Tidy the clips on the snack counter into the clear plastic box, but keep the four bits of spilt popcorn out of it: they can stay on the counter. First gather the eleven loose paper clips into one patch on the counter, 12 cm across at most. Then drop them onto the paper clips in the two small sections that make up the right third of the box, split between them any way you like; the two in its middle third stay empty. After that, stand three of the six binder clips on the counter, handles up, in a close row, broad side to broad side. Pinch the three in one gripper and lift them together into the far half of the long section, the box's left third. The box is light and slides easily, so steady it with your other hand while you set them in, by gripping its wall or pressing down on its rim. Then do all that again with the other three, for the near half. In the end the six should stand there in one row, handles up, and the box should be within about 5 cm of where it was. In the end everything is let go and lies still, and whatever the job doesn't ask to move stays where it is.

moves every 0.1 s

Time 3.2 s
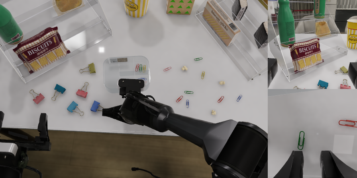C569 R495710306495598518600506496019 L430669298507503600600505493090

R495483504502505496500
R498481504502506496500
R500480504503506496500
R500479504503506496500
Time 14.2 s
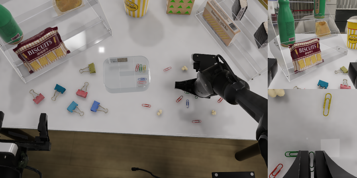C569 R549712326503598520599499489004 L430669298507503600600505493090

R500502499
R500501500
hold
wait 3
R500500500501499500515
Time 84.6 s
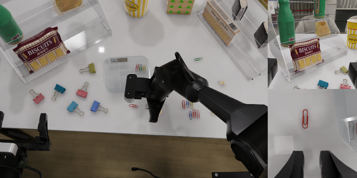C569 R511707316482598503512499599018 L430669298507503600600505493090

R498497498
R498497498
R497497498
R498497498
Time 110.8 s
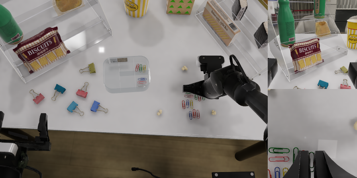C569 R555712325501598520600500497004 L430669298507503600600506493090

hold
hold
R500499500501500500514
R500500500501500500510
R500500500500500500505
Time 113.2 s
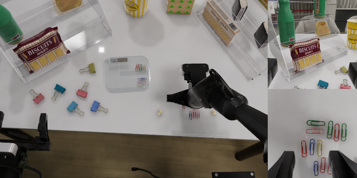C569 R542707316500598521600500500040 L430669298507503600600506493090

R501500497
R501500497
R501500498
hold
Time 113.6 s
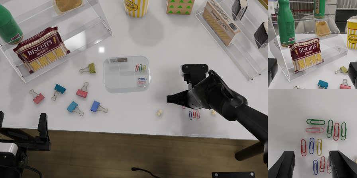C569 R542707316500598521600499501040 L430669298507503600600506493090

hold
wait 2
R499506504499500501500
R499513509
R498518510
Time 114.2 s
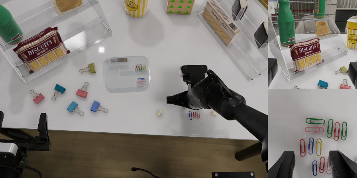C569 R542709315501598519600498502040 L430669298507503600600506493090

R497519511500500503500
R497514510501500503500
R498512508
R499510505
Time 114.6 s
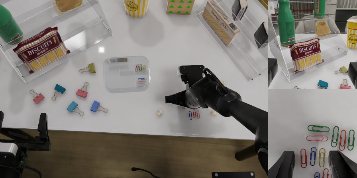C569 R541713317500598519600499503040 L430669298507503600600506493090

R500509503
R500506503500501501495
R500504503500501501495
R500504503500501501495
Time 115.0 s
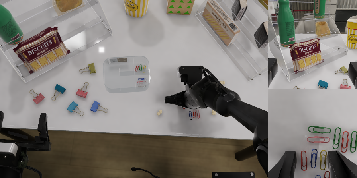C569 R541714318500598519600500503036 L430669298507503600600506493090

R500504502500501501495
R500504502500501501495
R501504502500501501495
R501503501499501501495
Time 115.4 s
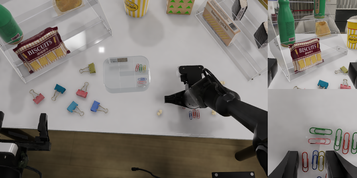C569 R541714318499598520600501503030 L430669298507503600600506493090

R502503500499501500495
R502503500499501500495
R501503500499501500495
R501503500499501500495
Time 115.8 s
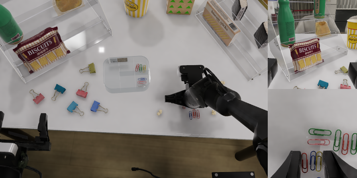C569 R541714318499598520600501502024 L430669298507503600600506493090

R501503499499500500495
R501503499499500500495
R500503499499500500495
R500503498499500500495
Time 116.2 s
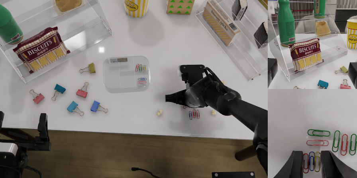C569 R541714319499598520600501502019 L430669298507503600600506493090

R500503498499500500495
R500503498499500500495
R500503498499500500508
R500492498
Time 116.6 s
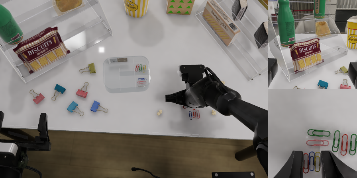C569 R541714319499598520600501502019 L430669298507503600600506493090

R500480498
R500482498
R499483500
R498487503
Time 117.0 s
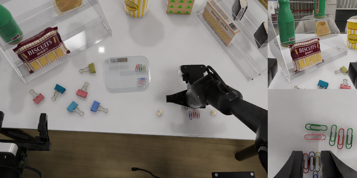C569 R542712317500599517600500502019 L430669298507503600600506493090

R497488504503500501500
R497489504
R497489504
R498491503
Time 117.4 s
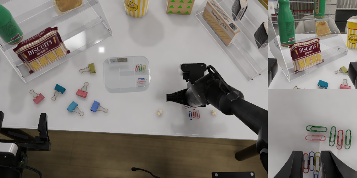C569 R542711318499598518600500502019 L430669298507503600600506493090

R498494501
R499497500
hold
hold
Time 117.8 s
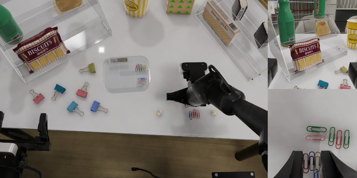C569 R542710318499598519600501501019 L430669298507503600600506493090

hold
R495492503
R491485505
R478476511501498500500
R466472515502498500500
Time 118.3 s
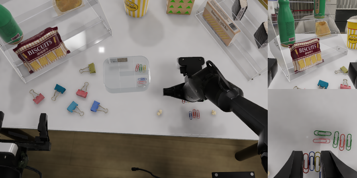C569 R537704321499598521600501502019 L430669298507503600600506493090

R461475517
R463481516500498499500
R465485516
R478491510
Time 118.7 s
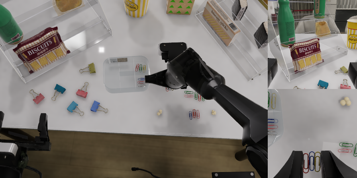C569 R526697327498598522600501504019 L430669298507503600600506493090

R476493511501499498500
R472493514
R466492517502498499500
R476494512
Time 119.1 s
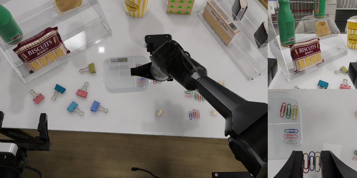C569 R516695333499597522600500505019 L430669298507503600600506493090

R480500510
R482504510
R482505510
R484503509502499499500
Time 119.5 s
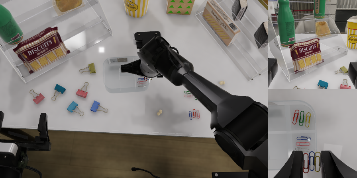C569 R509697336499598522600500505019 L430669298507503600600506493090

R487501507
R490499506
R493498504
R497496503
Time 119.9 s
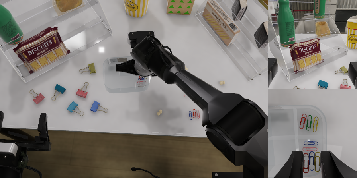C569 R506699338500598522600499506019 L430669298507503600600506493090

R499495502
R500494502
R500493502
R500496501
R500500501
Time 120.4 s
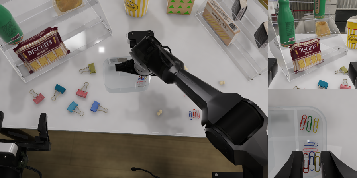C569 R506699338500597522600499506019 L430669298507503600600506493090

R500504501
R500506500
R500505500
R499504501
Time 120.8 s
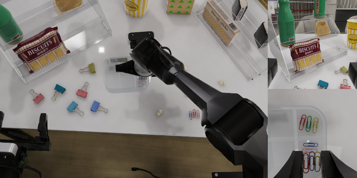C569 R506700338500597523600499506019 L430669298507503600600506493090

R499502501
hold
hold
hold
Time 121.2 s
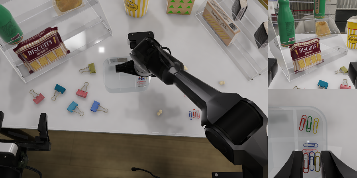C569 R506701338500597523600499506019 L430669298507503600600506493090

hold
hold
hold
hold
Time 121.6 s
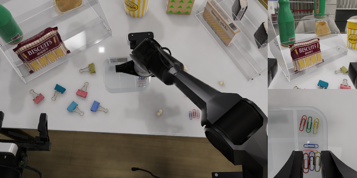C569 R506701338500597523600499506019 L430669298507503600600506493090

hold
R500499500500499501514
R500499500500499500511
R500499500500499500505
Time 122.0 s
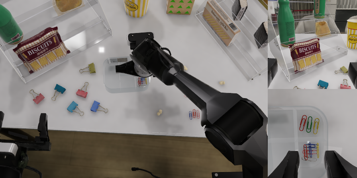C569 R506701338500597523600499506030 L430669298507503600600506493090

hold
hold
hold
R506493496
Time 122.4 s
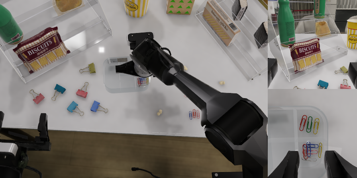C569 R506701338500597523600499507030 L430669298507503600600506493090

R511488492
R522492484499501500510
R530499479499502500510
R533506479499502500506
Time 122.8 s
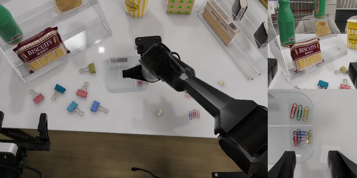C569 R513698332500597523600499507038 L430669298507503600600506493090

R534510480
R534512479499502501500
R536513478
R526511485
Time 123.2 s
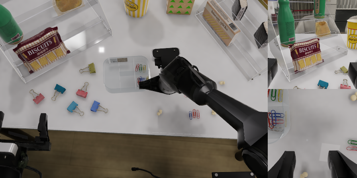C569 R523700324499597523600499506039 L430669298507503600600506493090

R526513485499502500500
R529514482
R535517478498502499500
R526515484
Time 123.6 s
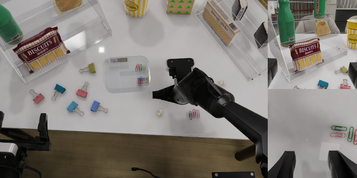C569 R532702317499597523600500504039 L430669298507503600600506493090

R524514486
R523514486498501499500
R524515485
R521515487498502499500
